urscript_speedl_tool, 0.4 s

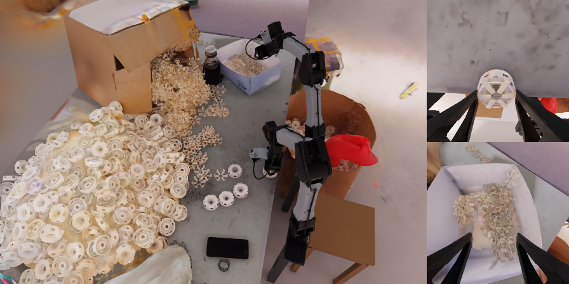R 267 973 1389, -33 74 58, 87 0 49, 74. L 261 1120 733, 1 100 -1, 19 1 98, 62. Camera 1162, 0 79 62, 100 0 0

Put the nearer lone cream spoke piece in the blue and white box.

speedl(in_tool([-0.033, -0.006, -0.032, -0.05, -0.07, 0.07]), a=5) # right
rq_move(62) # right
speedl(in_tool([0.000, -0.001, -0.001, 0.01, 0.00, 0.00]), a=5) # left
rq_move(128) # left
